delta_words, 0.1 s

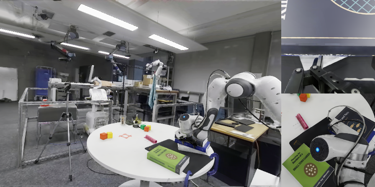R 448 491 1113, 35 81 47, 80 1 -60, 87. Camera 549, 1 7 100, 100 -8 0

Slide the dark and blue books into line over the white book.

R right 17 down 1 away 35 cw 2 tipright 1 open 1
